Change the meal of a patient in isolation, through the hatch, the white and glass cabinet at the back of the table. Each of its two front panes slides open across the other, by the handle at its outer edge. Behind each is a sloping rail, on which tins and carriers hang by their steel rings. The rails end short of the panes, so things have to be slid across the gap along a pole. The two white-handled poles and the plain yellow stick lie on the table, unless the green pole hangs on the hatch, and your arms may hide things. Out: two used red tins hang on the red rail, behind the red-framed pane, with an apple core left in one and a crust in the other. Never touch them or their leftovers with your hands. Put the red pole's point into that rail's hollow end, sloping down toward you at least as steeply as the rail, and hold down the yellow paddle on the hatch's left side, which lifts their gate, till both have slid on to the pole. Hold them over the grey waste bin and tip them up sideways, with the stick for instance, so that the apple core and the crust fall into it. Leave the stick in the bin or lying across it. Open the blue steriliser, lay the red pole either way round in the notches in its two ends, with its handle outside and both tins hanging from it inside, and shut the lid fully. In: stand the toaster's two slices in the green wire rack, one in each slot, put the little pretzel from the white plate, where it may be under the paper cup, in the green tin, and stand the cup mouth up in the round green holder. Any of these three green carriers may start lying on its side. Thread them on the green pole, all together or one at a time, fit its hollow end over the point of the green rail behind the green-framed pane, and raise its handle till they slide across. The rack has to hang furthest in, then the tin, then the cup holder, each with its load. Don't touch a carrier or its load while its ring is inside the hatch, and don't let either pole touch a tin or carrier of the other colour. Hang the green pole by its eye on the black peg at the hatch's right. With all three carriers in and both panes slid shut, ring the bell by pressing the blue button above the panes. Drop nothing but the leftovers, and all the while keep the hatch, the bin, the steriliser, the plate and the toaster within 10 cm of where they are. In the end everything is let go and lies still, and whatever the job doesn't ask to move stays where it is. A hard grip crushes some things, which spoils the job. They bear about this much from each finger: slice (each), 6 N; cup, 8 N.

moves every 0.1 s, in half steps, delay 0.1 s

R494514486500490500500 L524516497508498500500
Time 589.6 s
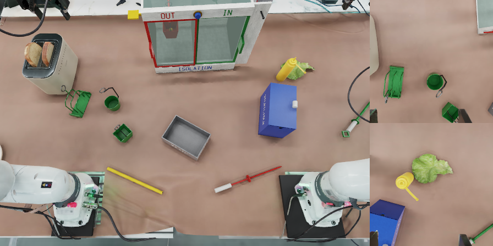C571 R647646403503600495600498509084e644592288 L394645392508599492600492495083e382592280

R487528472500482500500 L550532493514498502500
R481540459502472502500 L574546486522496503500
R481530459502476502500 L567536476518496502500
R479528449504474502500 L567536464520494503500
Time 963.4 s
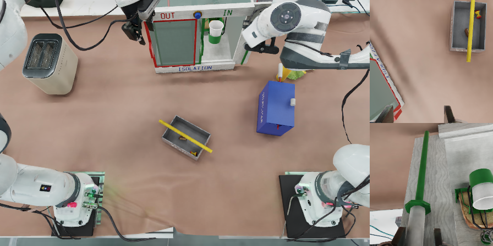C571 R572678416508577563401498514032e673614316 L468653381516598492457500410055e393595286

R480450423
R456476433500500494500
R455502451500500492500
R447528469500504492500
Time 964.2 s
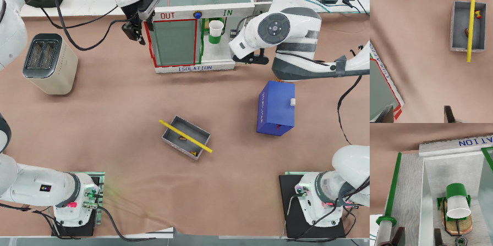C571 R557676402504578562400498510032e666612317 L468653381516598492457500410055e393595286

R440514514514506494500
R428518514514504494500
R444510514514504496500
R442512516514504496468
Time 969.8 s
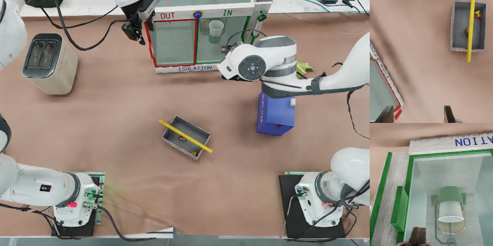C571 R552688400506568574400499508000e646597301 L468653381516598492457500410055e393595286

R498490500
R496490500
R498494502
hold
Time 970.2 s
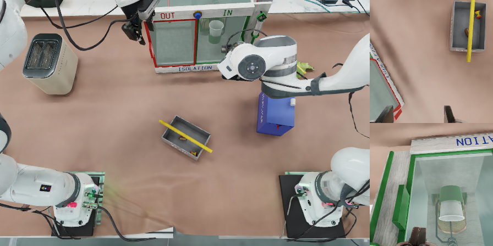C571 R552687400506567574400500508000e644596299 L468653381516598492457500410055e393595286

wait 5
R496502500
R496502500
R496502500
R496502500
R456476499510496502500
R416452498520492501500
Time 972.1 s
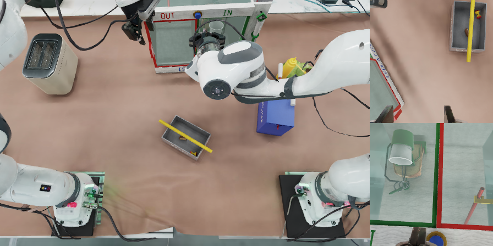C571 R517662399496540591400502494000e629599302 L468653381516598492457500410055e393595286

R476514565504500506500e486540558
R488518564e491536552
R489516552
R485514538
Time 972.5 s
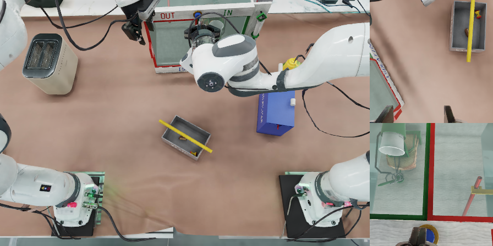C571 R515661405496538592400500495000e627603307 L468653381516598492457500410055e393595286

R483514530
R483514522
R483516524
R483516526
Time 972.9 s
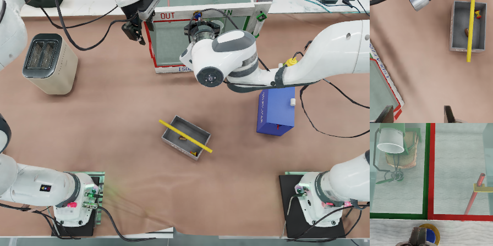C571 R515661409496538592400500496000e626604309 L468653381516598492457500410055e393595286

R483516528
R483518530
R483518524
R483518520
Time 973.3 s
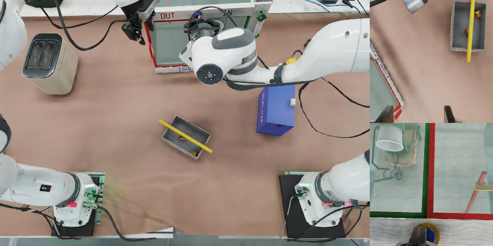C571 R514661411496538592400500496000e626605310 L468653381516598492457500410055e393595286

R486518518
R488518518
R488516518
R488516518
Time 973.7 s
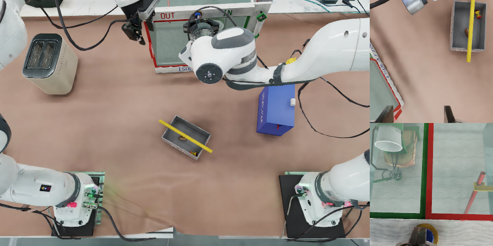C571 R514661412496538592400500495000e626606311 L468653381516598492457500410055e393595286

R490516516
R494514512
R498508508
R502502508
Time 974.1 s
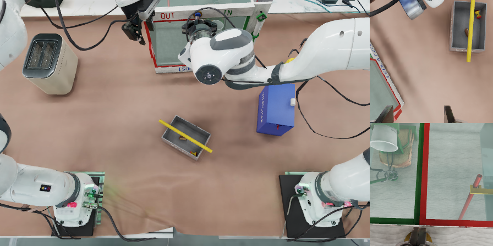C571 R512663413494538592400501493000e626607313 L468653381516598492457500410055e393595286

R506496508
R508496508
R508496508
R508496508
R508494508
R508494508
R508496508
R508496508
R508494490
R509494472
R512490444
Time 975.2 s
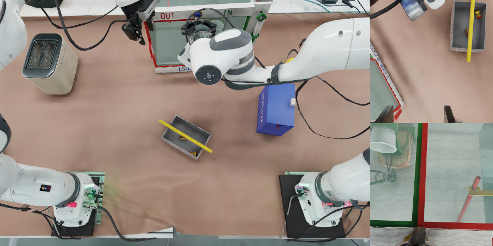C571 R512664413493538592400500493000e626607313 L468653381516598492457500410055e393595286

R514486418
R521476397502504500540
R533470385502506498540
R545466383502510498540
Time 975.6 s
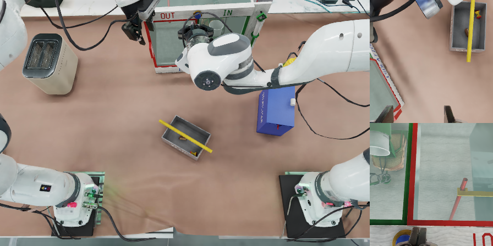C571 R508663405490539592401499490007e626606312 L468653381516598492457500410055e393595286

R553472403504510496530
R556478416506512496540e507436386
R556486426506512496540
R552490431504510496540
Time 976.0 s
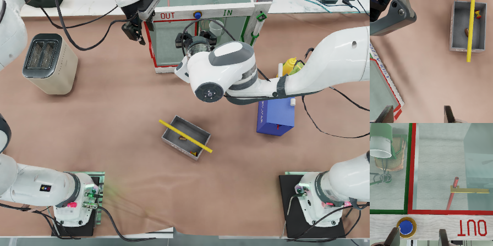C571 R508658395490539591401498490043e627602305 L468653381516598492457500410055e393595286

R548492435504510496528
R546494441502508496517
R545498449502508498505
R543500453502508498500
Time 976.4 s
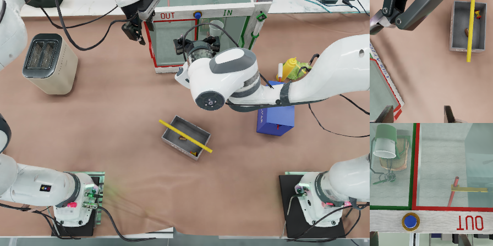C571 R509656389491539592400499491084e627598298 L468653381516598492457500410055e393595286

R543500455502508498500
R543502455502508498500
R541502455504508498500
R541504463504510496500
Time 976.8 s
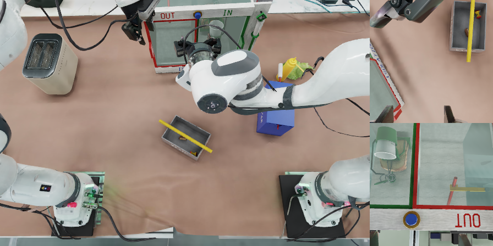C571 R509655386490539592401498490084e628596295 L468653381516598492457500410055e393595286

R541508467504510496500
R541510473502510496500
R541512475502510498500
R539510475502510498500
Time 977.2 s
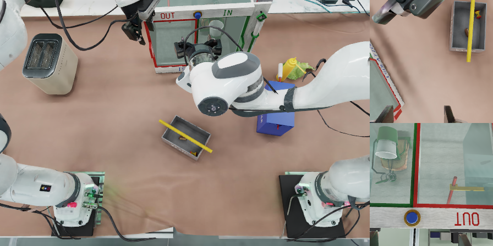C571 R510654384490539592401499490084e628595293 L468653381516598492457500410055e393595286

R539510475504510498500
R533502477506508496500
R523490481508506496500
R512476486508502498500
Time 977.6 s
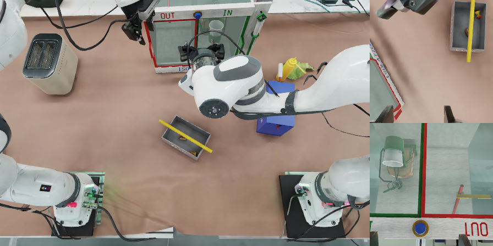C571 R513659383494541591400499493084e628595291 L468653381516598492457500410055e393595286

R502468490508500498500
R498468496508500498500
R498478498506500498500
R496490500
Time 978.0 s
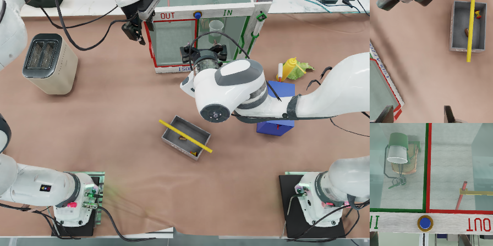C571 R515656381495538592400500494084e627593286 L468653381516598492457500410055e393595286

hold
R496504502
R496504502
R496504502
R496504502
R496504502
R496504502
R496504502
R496504502
R496504502
R496504502
R496504502
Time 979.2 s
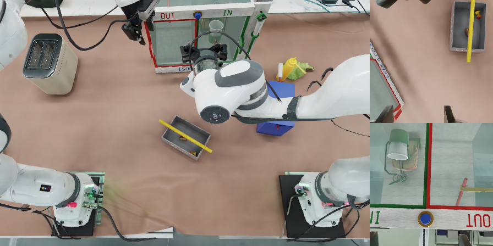C571 R515655381495537593400500494084e627593284 L468653381516598492457500410055e393595286

hold
hold
R498496502
R498496502
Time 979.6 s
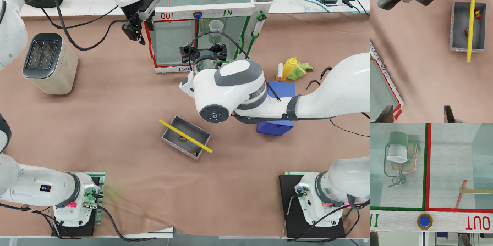C571 R514656381495538592400500494084e627593286 L468653381516598492457500410055e393595286

R500496500
hold
hold
hold
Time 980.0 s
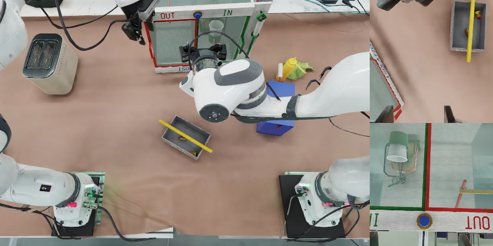C571 R514656381495538592400500494084e627593286 L468653381516598492457500410055e393595286

done
